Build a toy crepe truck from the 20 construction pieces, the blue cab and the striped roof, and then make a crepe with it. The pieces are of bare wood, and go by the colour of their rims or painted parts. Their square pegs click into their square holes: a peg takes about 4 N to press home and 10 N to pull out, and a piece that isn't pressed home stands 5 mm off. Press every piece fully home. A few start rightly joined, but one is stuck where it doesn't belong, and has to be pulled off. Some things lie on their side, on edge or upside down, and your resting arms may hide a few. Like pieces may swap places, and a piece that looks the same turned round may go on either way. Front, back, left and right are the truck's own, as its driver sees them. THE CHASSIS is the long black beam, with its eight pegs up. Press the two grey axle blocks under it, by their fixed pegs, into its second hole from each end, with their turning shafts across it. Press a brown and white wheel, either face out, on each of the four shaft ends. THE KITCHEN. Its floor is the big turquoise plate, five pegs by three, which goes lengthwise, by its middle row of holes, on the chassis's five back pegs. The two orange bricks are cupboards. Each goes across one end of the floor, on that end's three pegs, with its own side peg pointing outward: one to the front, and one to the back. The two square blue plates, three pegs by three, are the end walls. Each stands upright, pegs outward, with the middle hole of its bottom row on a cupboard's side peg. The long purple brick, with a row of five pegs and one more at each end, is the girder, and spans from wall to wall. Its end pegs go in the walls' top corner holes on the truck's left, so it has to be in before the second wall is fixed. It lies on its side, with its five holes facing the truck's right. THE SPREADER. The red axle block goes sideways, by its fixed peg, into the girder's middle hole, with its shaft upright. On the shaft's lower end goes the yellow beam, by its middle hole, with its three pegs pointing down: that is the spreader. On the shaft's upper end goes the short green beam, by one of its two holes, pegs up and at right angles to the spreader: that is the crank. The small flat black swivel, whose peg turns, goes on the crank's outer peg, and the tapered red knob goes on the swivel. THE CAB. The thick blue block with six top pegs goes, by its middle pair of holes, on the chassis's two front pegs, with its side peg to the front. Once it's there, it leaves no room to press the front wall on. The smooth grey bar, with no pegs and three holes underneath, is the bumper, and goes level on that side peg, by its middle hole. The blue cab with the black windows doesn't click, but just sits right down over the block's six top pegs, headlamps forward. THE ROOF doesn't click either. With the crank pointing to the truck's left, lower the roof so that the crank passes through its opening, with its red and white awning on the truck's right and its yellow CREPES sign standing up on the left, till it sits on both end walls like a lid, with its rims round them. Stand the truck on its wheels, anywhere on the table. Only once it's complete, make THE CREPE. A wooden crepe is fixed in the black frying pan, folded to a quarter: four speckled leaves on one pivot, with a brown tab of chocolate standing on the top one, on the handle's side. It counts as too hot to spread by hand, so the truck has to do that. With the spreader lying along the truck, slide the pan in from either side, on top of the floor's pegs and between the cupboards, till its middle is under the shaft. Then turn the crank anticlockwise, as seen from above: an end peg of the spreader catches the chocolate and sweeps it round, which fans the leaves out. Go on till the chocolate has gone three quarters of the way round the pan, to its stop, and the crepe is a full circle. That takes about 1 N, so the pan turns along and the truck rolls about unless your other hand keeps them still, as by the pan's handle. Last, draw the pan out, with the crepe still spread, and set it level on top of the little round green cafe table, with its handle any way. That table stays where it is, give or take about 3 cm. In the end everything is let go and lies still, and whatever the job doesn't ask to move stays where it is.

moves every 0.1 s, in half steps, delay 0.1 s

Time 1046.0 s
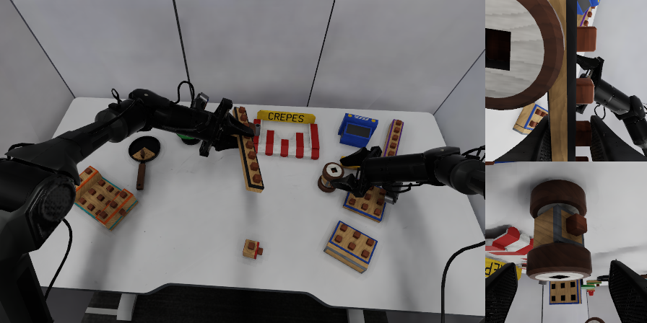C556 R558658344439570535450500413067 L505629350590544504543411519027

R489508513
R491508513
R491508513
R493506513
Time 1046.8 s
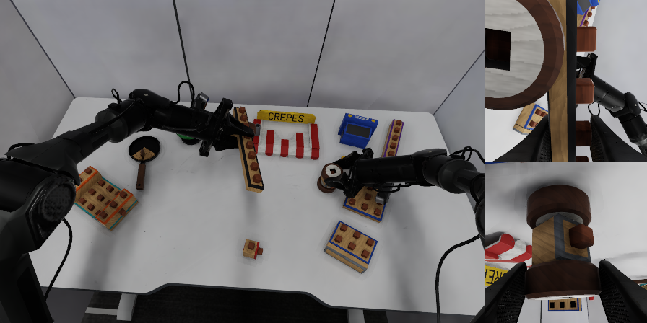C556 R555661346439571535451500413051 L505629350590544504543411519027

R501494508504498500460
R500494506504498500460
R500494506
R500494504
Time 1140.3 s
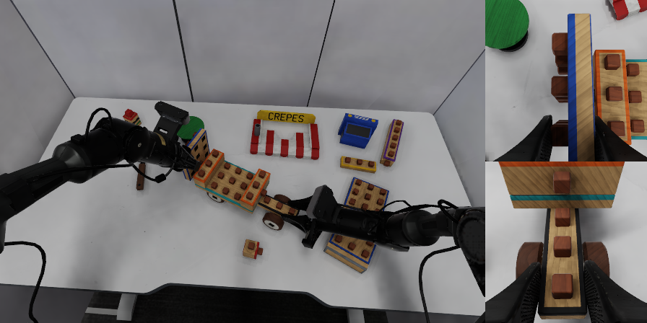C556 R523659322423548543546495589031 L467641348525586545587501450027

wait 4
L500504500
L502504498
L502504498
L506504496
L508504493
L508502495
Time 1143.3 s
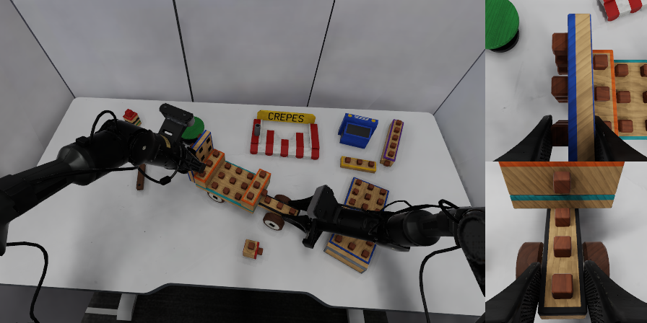C556 R523659322423548543546496588031 L470641347526585545587500450027

R488484503504498504490 L529502484494500494490
R490488503 L523502486496500496490
R492490503502498502490 L517502489496500498490
R496492502 L513502491498500500490
R498496502500500500490 L508502493
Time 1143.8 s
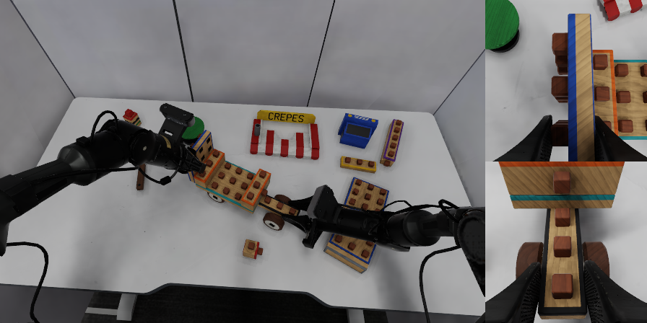C556 R523659322423548543546496588031 L470641347526585545586500450027

R500498502 L504502498498500502490
R502500502500500498490 L498502500500500504490
hold
hold
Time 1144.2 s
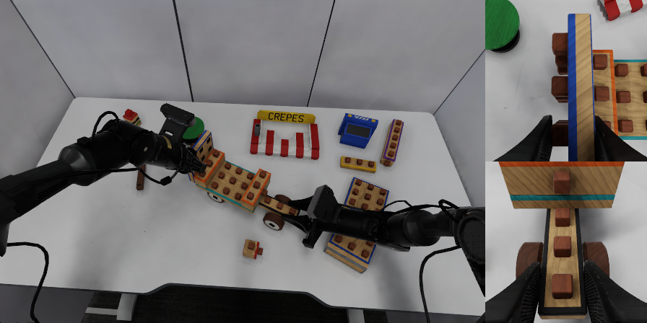C556 R523659322423548543546496588031 L470641347525586545586501450027

hold
hold
hold
R500498502500500498517 L498502500498500502517
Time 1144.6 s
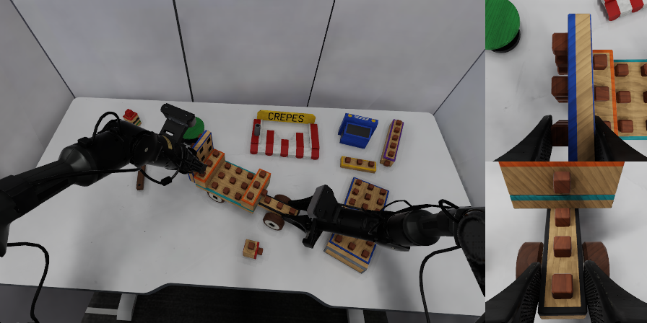C556 R523659322423548542546496589031 L470641347525586545587502450027

R500498502500502498517 L498502500498500502517
R500500500500502500515 L498502500500502502514
R494486502504500506500
R490480503505498510500 L498494502
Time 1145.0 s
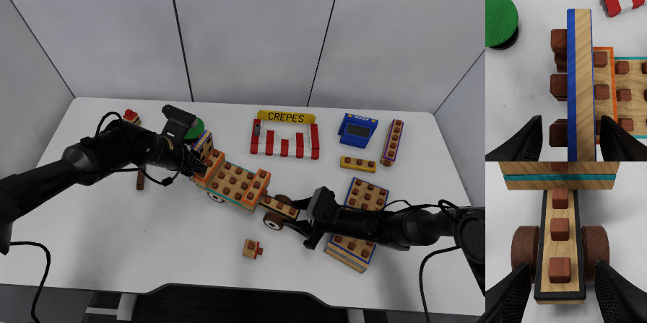C556 R525663322426553541547496588047 L470642347524586544587501450042

R490482503505500508500 L498494502
R492484503505500508500 L498494502
R504484500 L496486496
R514484495 L493478492
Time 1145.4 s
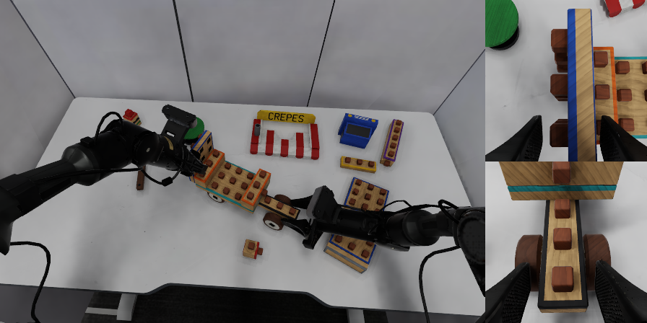C556 R523661322424550542547496588047 L470642347524586544586502450042

R525482488 L491468487
R533478485 L489462483
R543478491500504496500 L482454477500498500500
R552478498500508494500 L476446474502496498500
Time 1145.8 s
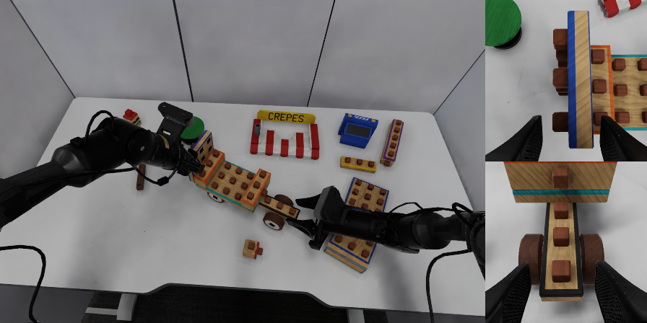C556 R527658321424549543547495588047 L469638345524586545586502450042

R556490526501516490500 L459444467504490498500
R558502550501524486500 L443448462504484500500
R546508549501520486500 L447468468502484500500
R551506558501524486500 L437480467502480500500
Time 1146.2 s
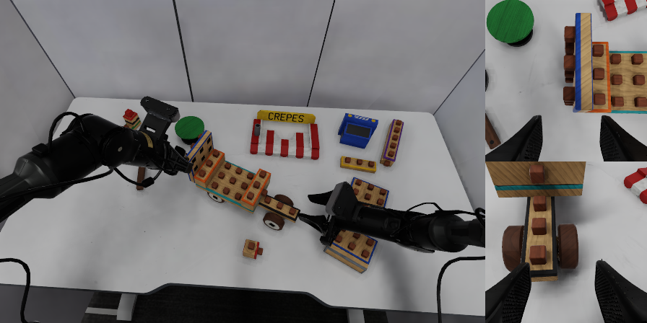C556 R534656323429551548552493585047 L464629340523585548588503453042

R555506564501528486500 L429484463504478500500
R559508568501530486500 L421482460504474498500
R564510571499534486500 L419482460506472498500
R568510571497536486500 L417482460506472498500
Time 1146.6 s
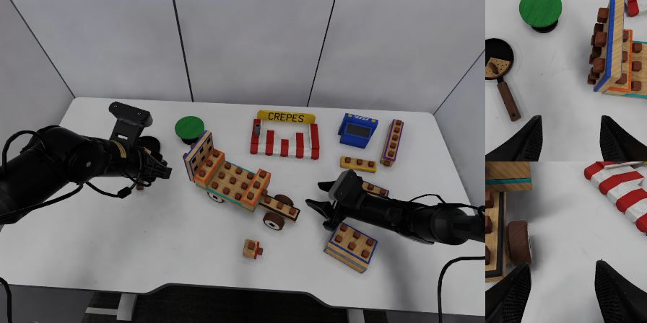C556 R540656333439554557562488578047 L453625334518583553593504463042

R569512567497536486500 L419482460506472500500
R571510565495536486500 L417482460504472500500
R573510563495536488500 L417484458504472500500
R573508559495536488500 L419486458504472498500
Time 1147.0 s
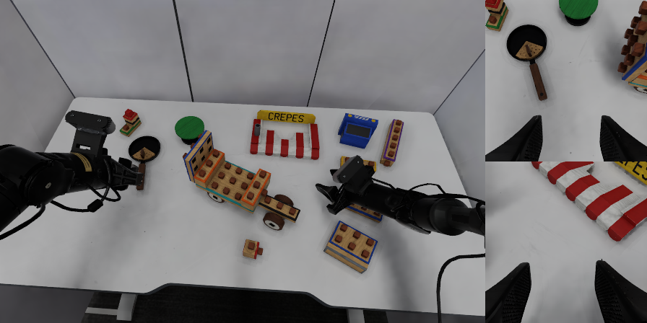C556 R549656343453558567573483566047 L440621329510581558597505477042

R579508558495538490500 L421486458506474498500
R585506558493542490500 L421486460506474498500
R574506547493536490500 L439490466504480498500
R578504544493538492500 L449494468502482498500
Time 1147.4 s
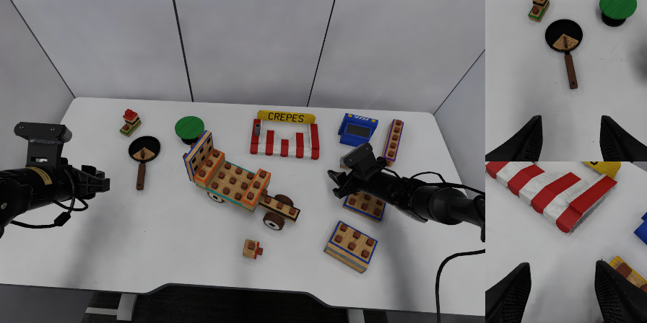C556 R560657352469561573583480552047 L426618323501578562600505491042

R584504544491540493500 L454494469502484498500
R571504535492534495500 L464496475500488498500
R577502532492538497500 L470496476502490498500
R583502532490542497500 L470498476502488498500
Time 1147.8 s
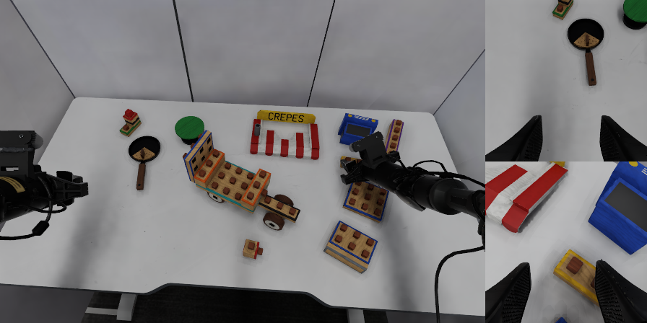C556 R570656359484563576591479537047 L418616319496577564600505500042

R591500533488548499500 L472498478502488498500
R594500529486552501500 L476498478502490498500
R590502521484552503500 L487500485500494498500
R585504514482552505500 L495502490
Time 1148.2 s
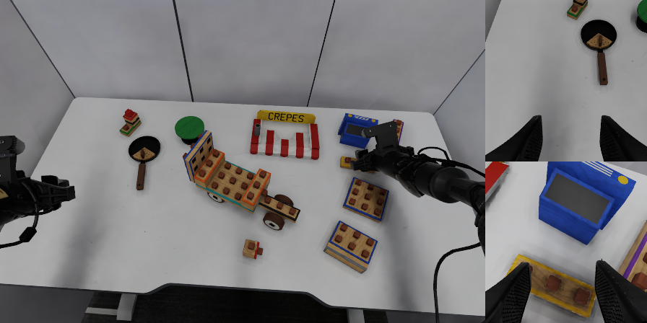C556 R582656364502567574597480516047 L413615316492576565600505506042

R577504506483550509500 L500504494
R572506501481550511500 L502504496
R562506495479548514500 L502504496
R556506492479546516500 L502504496
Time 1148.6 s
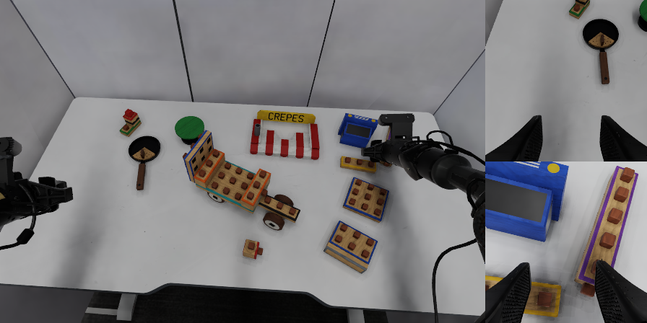C556 R593655366517573566599486490047 L413615315492576564600505506042

R543508489479540516500
R535508485481536515500
R527510486483530515500
R521510486483526515500
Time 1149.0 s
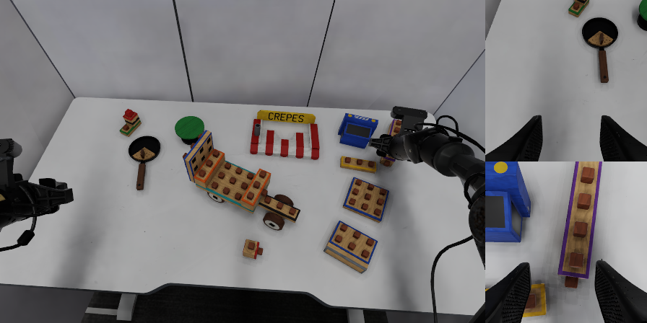C556 R599656365523580555596492471047 L413615315493576564600504506042

R519514493487520511500
R516520497488516507500
R514522499492512505500
R514516497494508502500
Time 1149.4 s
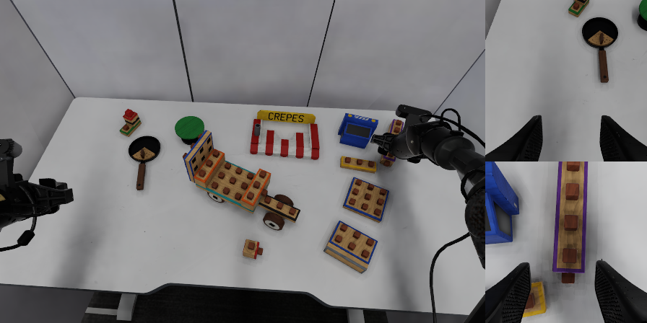C556 R600658365523584548593496463047 L413615315493576564600504506042

R514514499494506502500
R514514501496504500500
R514516503496504500500
R512514501
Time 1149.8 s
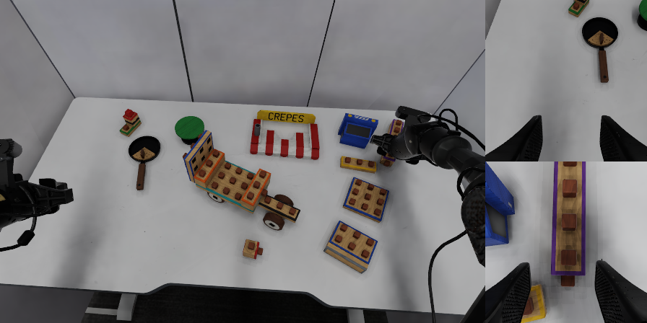C556 R601660365523585547592497461047 L413615315493576564600504506042

R512508501
R512502501
R512500499
R512500499
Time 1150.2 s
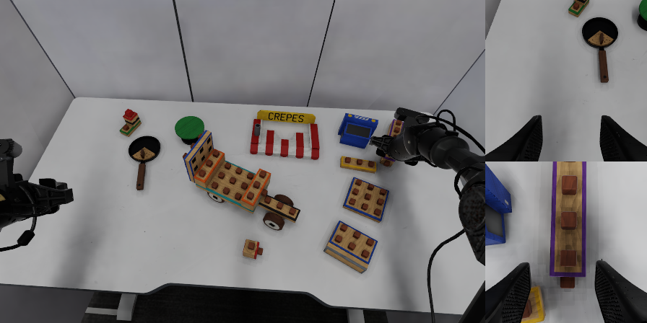C556 R601662366522586546592497461047 L413615315493576564600504506042

R512502499
R510502497
R506502498
R502502498
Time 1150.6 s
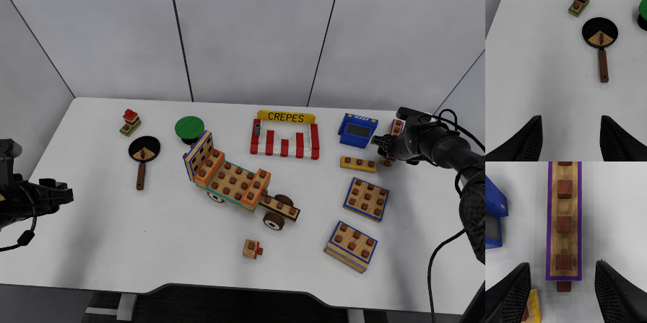C556 R602662366523586546592497460047 L413615315493576564600504506042

hold
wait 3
R496510498
R492518499498502500500
R496530506
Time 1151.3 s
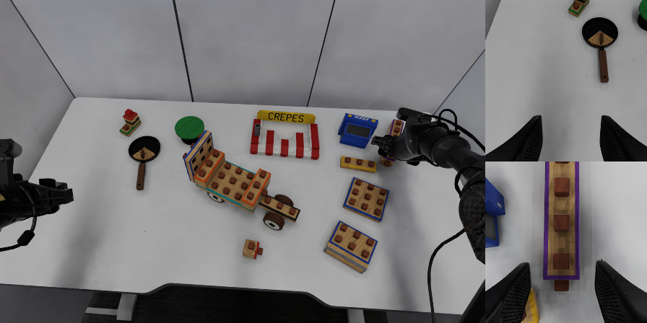C556 R602662366524586545591496459047 L413615315493576564600504506042

R501534512
R503530518
R503520520
R502512522506498500500
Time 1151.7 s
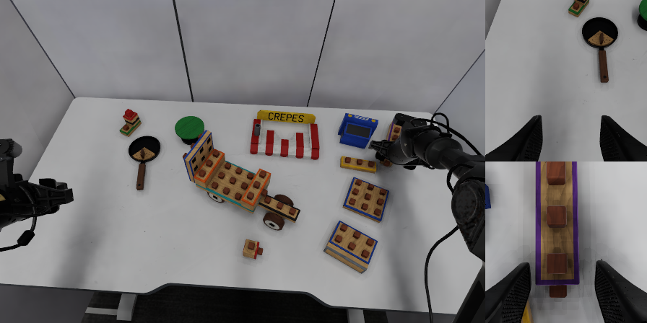C556 R603668366524588542591495458047 L413615315493576564600504506042

R503510520506498500500
R505510518
R505510518
R507510516
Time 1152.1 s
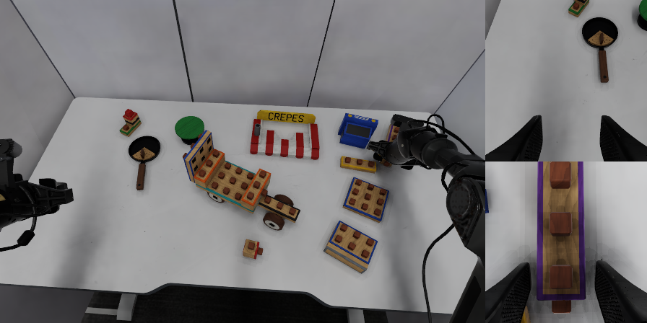C556 R603671368524587543591496459047 L413615315493576564600504506042

R505504514
R503500512504498498460
R503496510504498498460
R501494508504500500467
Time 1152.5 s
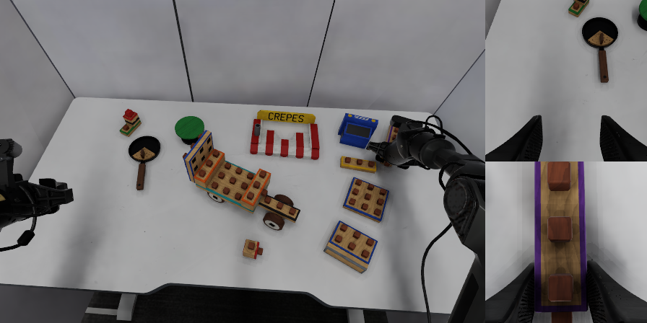C556 R604673369524587543591495459032 L413615315493576564600504506042

R501494508504500500469
R501496508504500500469
R500496506504500500469
R498496506
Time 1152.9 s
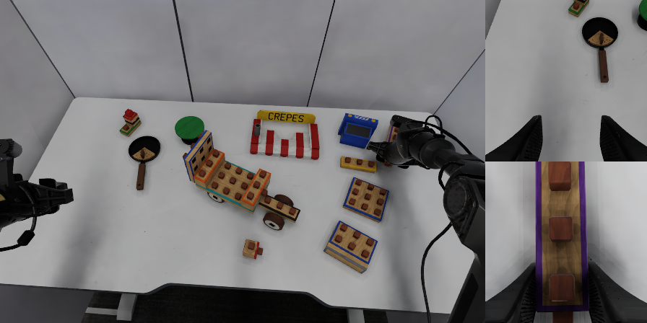C556 R604673369524587543591495458031 L413615315493576564600504506042

R498496504
R498496502
hold
hold
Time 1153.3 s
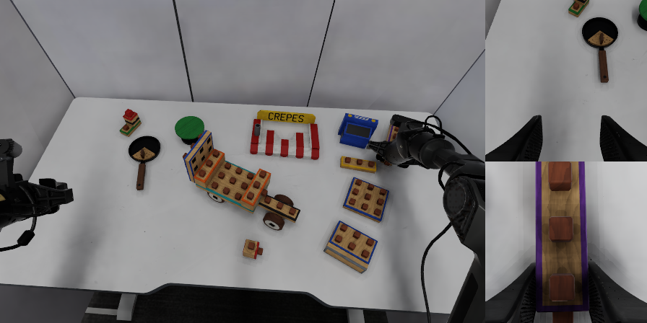C556 R604672369524587544591496458031 L413615315493576564600504506042

hold
R498488500 L502496502502502502500
R498478500 L506492504504504502500
R494464498 L510488505506508506500
R492452497500502504490 L517484509509512507500
R481438493499502508490 L521478512513514509505
R471430490499502510490 L523474514517516509505
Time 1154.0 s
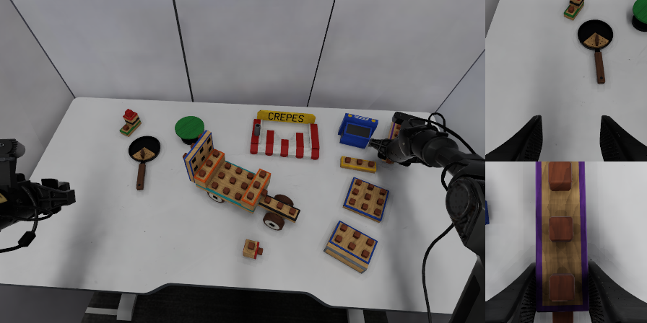C556 R604669369524587544591496458031 L415614315494575566600506502043

R457424483497502514490 L529468516519518511500
R444424478495502518490 L535464515521520510500
R446436480495500516490 L531468514519516509500
R442438476495500518490 L535462513523518508500
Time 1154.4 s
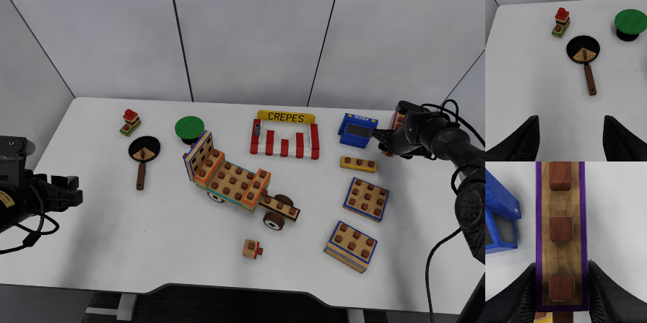C556 R598658367518589543590503456031 L420610317497569573599512493046

R438438475496498520490 L541458515525522508500
R442442476495496518490 L539460513525522506500
R438440475496494520490 L535466515525520506500
R432438473496494520490 L535470517525520508500
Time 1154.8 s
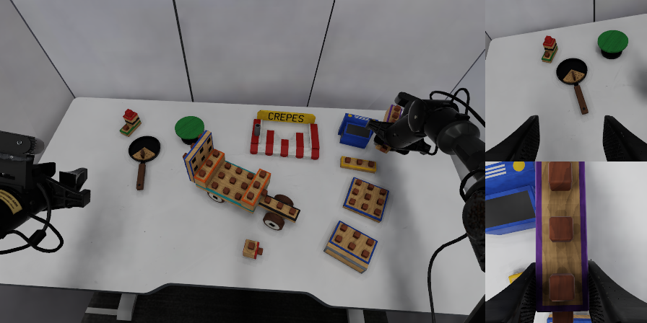C556 R590650364510591541589511456031 L426604319503560580597517483046

R427436467496492522490 L538470519525520508500
R446452476497494516490 L525478514519514507500
R442456476497494518490 L525482514519514507500
R434454475498494520490 L529488516521516508500
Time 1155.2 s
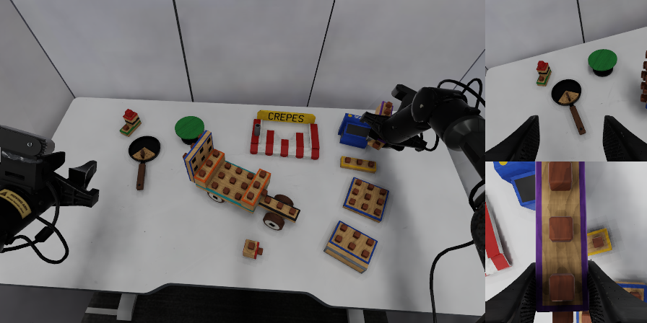C556 R581642361500592540588519457031 L431600321508551585594524476046

R423448468496492524490 L537486517525520508500
R438458475497492518490 L529488514519516507500
R438460475498494520490 L533488510518518505500
R430460473496494522490 L541490507519520507500
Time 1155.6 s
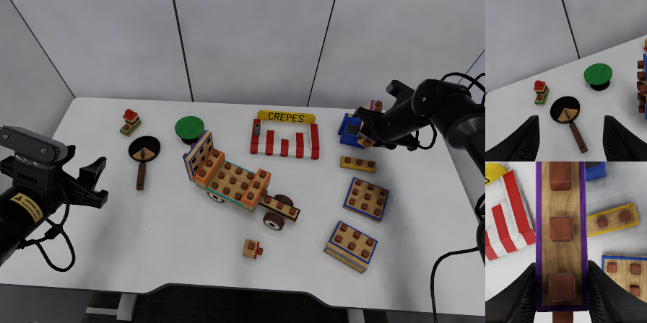C556 R572636357490592539587527459031 L436599323513543589591530471046

R417454466494496527490 L549492506521524506500
R436464473496496520490 L536492503516518505500
R436462471496496520490 L540494501514520505500
R431458467496494522490 L548498498512524505500
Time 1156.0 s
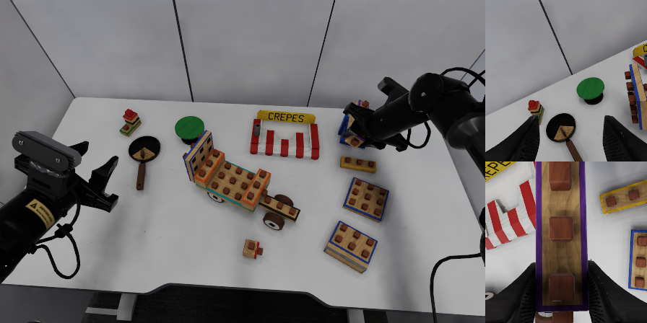C556 R561631354480591537584535459031 L441598324521536591586537465046

R421454460494494527490 L556500498513528507500
R437464467496494520490 L542498499510522503500
R433464467494494523490 L544502501511524507500
R429464463494496525490 L548508502511526509500
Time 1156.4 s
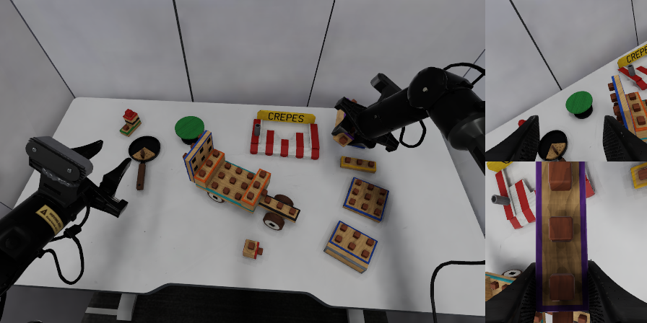C556 R552625350470588536581543460031 L448597323531530590581541458046

R417460458492494527490 L556512504511528509500
R435468467494494521490 L542510503507520508500
R433468467494494523490 L538506505509520507500
R429464465494496525490 L541504507513522509500
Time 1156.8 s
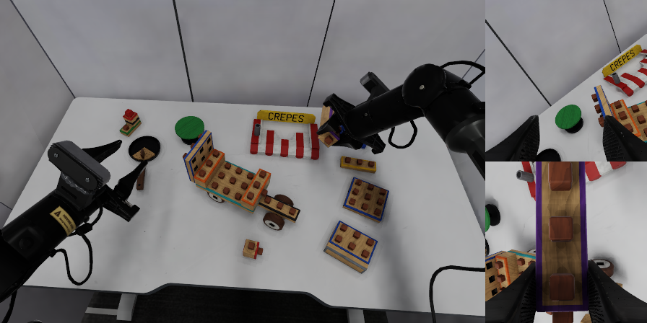C556 R542621346460585534576551460031 L455598323541527587574546451046

R419456460494496527490 L549504508517526509500
R435466465496494520490 L537504507513520507500
R435466463494494523490 L533500508517516507500
R431464459492492525490 L529498512521514506500
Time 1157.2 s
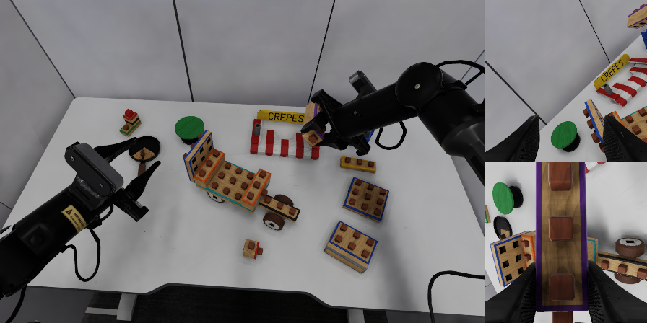C556 R532615343451581533570559459031 L462598323550522584566553447046

R422460454490492527490 L533496514525516506500
R439468460494492521490 L523498512518510505500
R435472459494492523490 L525500514516510505500
R427476457494490525490 L527506518519512507500
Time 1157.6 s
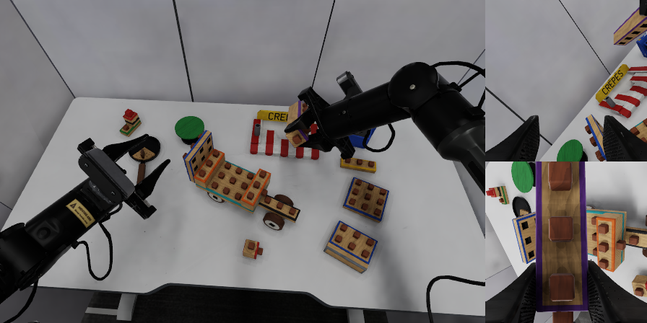C556 R522611338442576529564565459031 L466597324556515582559562448046

R414474456494490529490 L534510522521516508500
R433478469496492522490 L525508516517512507500
R433480469498494524490 L533516514517516509500
R427482467498496526490 L541528515519520513500
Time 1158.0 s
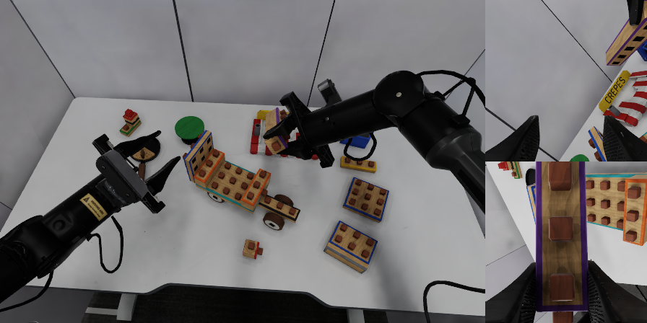C556 R511609333433570524558570459031 L470599327561510579553569450046

R427484467498496526490 L543526513519522511500
R425484466498494526490 L547532511521524510500
R431484465498496526490 L547536507521526508500
R450484474500496520490 L536526503517520507500
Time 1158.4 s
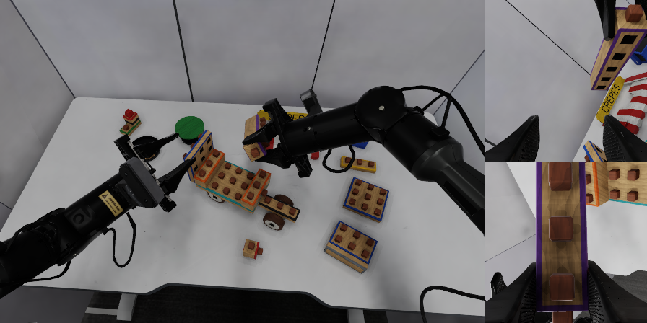C556 R501609329425562522549576457031 L477604328569507572543577452046

R456484475497498518490 L532524500514518503500
R462484477499498516490 L532524500512516503500
R470486480499498514490 L526522500510514501500
R473488482499498512490 L524516504508512501500
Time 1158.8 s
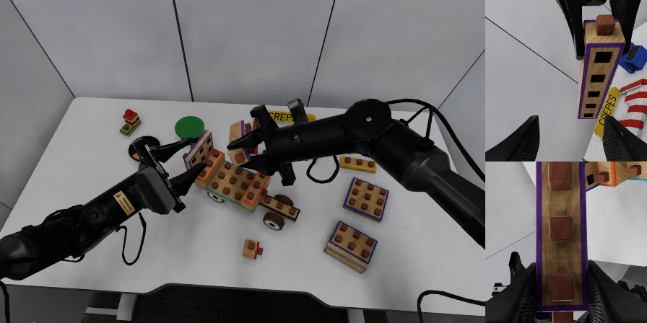C556 R494608326420556522543578455031 L483607328575503566536581455046

R477486484499498510490 L523512506506510500500
R479488484501498508490 L523510508504508500500
R483488485501496508490 L521504508506506500500
R487488487501496508490 L521502508504504500500
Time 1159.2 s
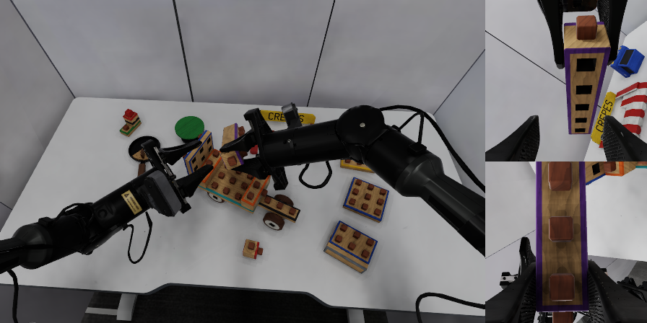C556 R491608324418554522540579454031 L485610329578502563534583455046

R491488489500496506490 L521500508504504498500
R493488490 L523500510504504498500
R493488490 L519500509
R493488490 L515498507
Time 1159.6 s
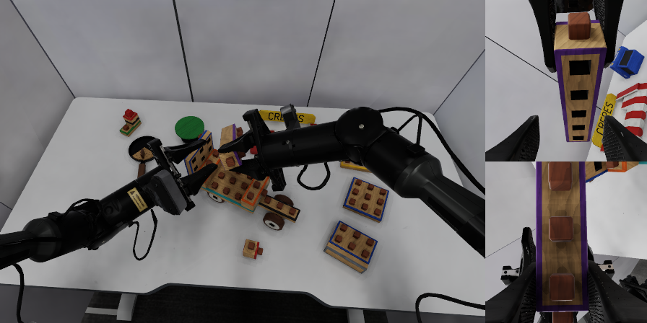C556 R491608324418553521539580454031 L487611330579502562532584456046

R493488490 L510496503
R495490492 L508496501
R498492494 L508496501
R498496494 L508496501
